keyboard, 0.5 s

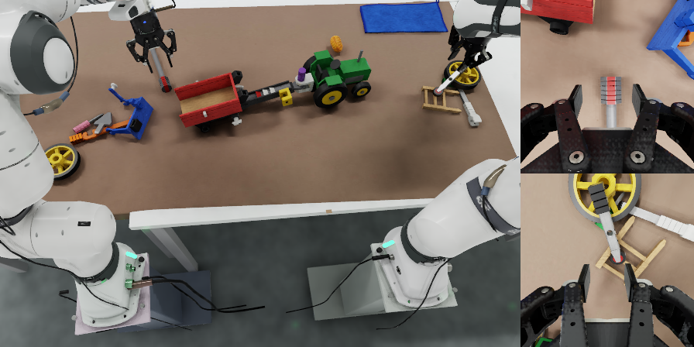R 575 780 750, 6 99 10, 42 7 -91, 41. L -300 823 769, 14 93 -35, -93 1 -36, 58. Camera 914, 0 90 44, 100 0 0

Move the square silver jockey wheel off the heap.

R> d11 f8 w2
